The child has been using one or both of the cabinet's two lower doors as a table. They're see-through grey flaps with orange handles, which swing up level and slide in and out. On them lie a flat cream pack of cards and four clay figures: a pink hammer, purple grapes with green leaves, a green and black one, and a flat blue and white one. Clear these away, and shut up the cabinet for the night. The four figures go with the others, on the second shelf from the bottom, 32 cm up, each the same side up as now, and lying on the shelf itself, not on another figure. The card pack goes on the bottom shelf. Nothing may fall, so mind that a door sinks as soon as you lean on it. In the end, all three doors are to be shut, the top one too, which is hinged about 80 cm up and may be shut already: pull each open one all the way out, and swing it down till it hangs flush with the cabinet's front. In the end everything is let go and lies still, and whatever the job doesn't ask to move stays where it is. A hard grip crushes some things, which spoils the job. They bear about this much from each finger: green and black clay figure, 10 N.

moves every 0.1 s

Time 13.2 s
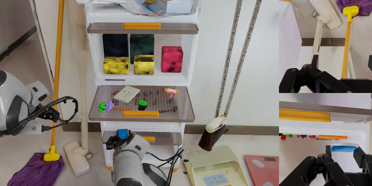C534 R482663420487533594401502486046e557644268 L404652425502586551400500504089e413612273

R492498544504505502490
R493498535504504502490
R493498538504503502490
R493499540504502502490
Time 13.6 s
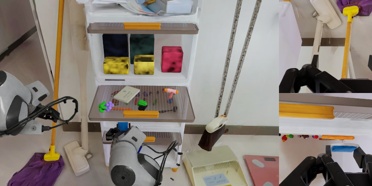C534 R481664431493532594400501492046e549645275 L404652425502586551400500504089e413612273

R493499533504501502490
R493499537503500502490
R493499537503499502490
R493498534503498502490
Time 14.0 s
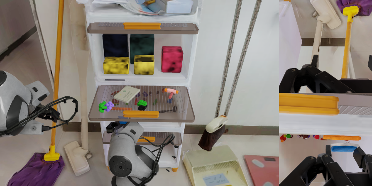C534 R481664443496530595400502495046e541646284 L404652425502586551400500504089e413612273

R493499531502497502490
R493500526501497501490
R493500521500497501490
R493500517500497501490
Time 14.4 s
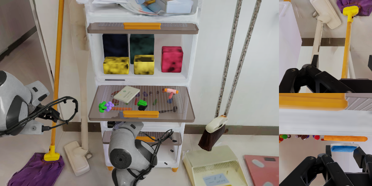C534 R481665451496529596400501496046e537646290 L404652425502586551400500504089e413612273

R493499512500496501490
R494501509501496501490
R495503506501496500490
R495505506500497500490
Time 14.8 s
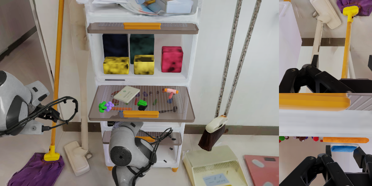C534 R480666454496529595400501495046e536645293 L404652425502586551400500504089e413612273

R495506506500497500490
R495505506501497500490
R496502505501497501490
R497500503501497501490
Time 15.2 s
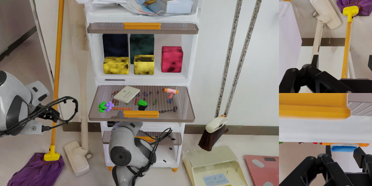C534 R480668455496530595400501495046e535646294 L404652425502586551400500504089e413612273

R497500502501497501490
R497500501501497501490
R497500501501497501490
R497500501501497501490
R498500501500498500514
